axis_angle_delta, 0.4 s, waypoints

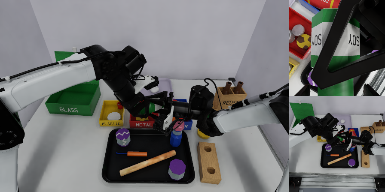R 303 -4 220, 20 98 -3, -13 0 -99, 54. L 276 23 227, 17 -40 -90, -82 -56 9, 72. Camera -169 5 677, 75 0 -66, 1 -100 1

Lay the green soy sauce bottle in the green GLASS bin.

right position: 0.0 0.0 0.0; rotation: -0.51 0.83 0.23 0.1; gripper: 1.3
left position: 0.4 -0.6 -0.4; rotation: -0.51 -0.72 0.48 0.9; gripper: 7.2
